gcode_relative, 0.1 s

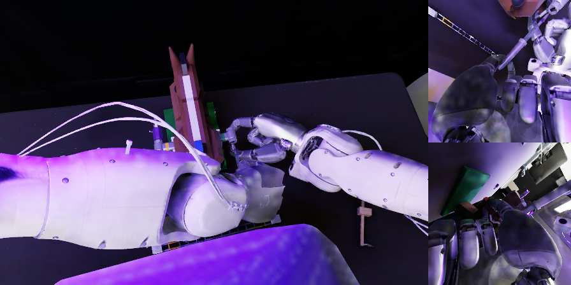R 484 -67 95, -4 82 -57, -100 -5 0, 13, tips -45 -81 192, -43 -105 197, -27 -77 97, -7 -80 92, 12 -87 82. L 357 -74 151, 43 3 -90, 7 -100 1, 10, tips -43 82 186, -42 106 191, -27 81 96, -7 82 90, 12 88 79. Camera 173 13 798, 42 -6 -91, -13 -99 0

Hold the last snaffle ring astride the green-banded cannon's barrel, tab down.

T1 G91 G1 X0.0 Y0.0 Z0.0 A0.0 B0.0 C0.0 S0.0
T2 G91 G1 X0.4 Y0.1 Z0.1 A0.0 B0.0 C0.0 S0.5
